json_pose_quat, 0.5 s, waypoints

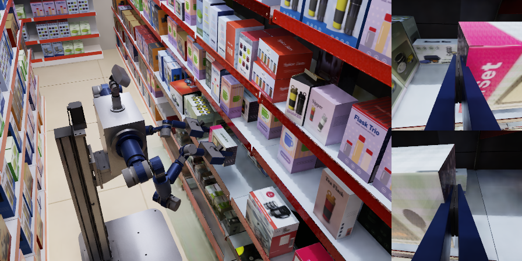R 636 -49 233, 93 4 -36, 3 -100 -3, 0. L 638 197 234, 92 -12 -36, -12 -99 3, 0. Base. Camera -140 -1387 1442, 32 76 -56, 92 -39 0
{"right": {"position": [0.636, -0.049, 0.233], "rotation": [0.020, -0.825, -0.003, -0.564], "gripper": 0.000}, "left": {"position": [0.638, 0.197, 0.234], "rotation": [0.045, 0.825, -0.043, 0.562], "gripper": 0.000}, "base": [0.000, 0.000, 0.000]}

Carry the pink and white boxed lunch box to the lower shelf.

{"right": {"position": [0.642, -0.033, 0.206], "rotation": [0.022, -0.825, -0.003, -0.565]}, "left": {"position": [0.643, 0.212, 0.209], "rotation": [0.045, 0.825, -0.044, 0.561]}}
